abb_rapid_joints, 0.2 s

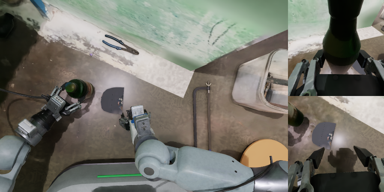R joints -46 52 -53 110 82 -14 63, 258 -48 108, 38 12 -92, 21 -98 -5, 79. L joints 92 -59 -21 -96 -12 -4 23, 356 152 164, 69 -56 -46, -64 -77 -1, 66. Camera 302 -2 880, 3 -12 -99, 0 -99 12
T_ROB_R: MoveAbsJ [-45.7,52.0,-52.9,110.2,81.8,-13.5,62.9], vmax, fine, tool0;
T_ROB_R: g_MoveTo 78.7;
T_ROB_L: MoveAbsJ [92.4,-58.5,-20.6,-96.4,-12.0,-4.1,22.8], vmax, fine, tool0;
T_ROB_L: g_MoveTo 65.6;

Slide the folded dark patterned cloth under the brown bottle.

T_ROB_R: MoveAbsJ [-47.2,41.7,-56.9,116.9,73.8,-12.6,57.9], vmax, fine, tool0;
T_ROB_R: g_MoveTo 97.6;
T_ROB_L: MoveAbsJ [94.2,-60.3,-17.3,-99.3,-8.3,-3.5,20.6], vmax, fine, tool0;
T_ROB_L: g_MoveTo 24.6;
